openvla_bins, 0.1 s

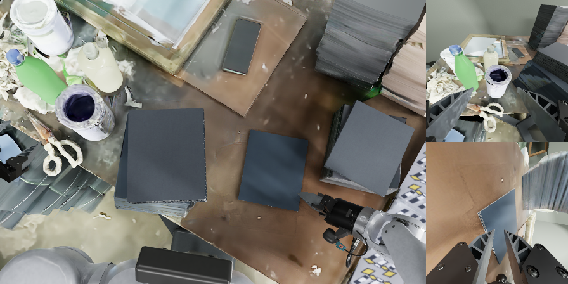R 227 137 968, -71 -30 64, -47 -48 -74, 16. L -394 -12 794, 44 -51 74, 85 50 -16, 83. Camera 1010, 0 -24 -97

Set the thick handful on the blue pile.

117 126 119 136 116 129 91 128 128 128 128 128 128 255
